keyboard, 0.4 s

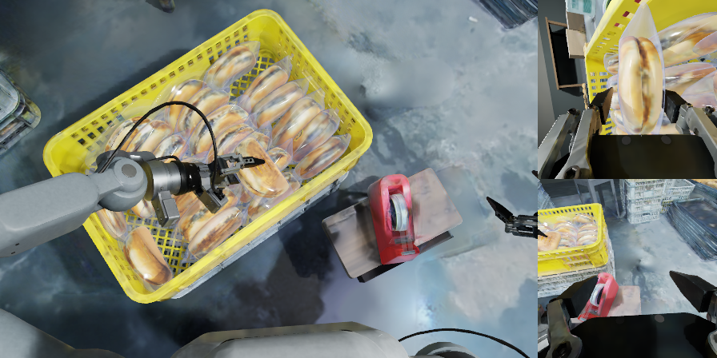R 443 801 192, -38 58 72, 88 -2 47, 101. L -31 941 260, 81 53 24, -47 84 -28, 61. Camera 1334, 0 97 24, 100 0 0

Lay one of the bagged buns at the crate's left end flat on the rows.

L> a2 f1 s1 z11
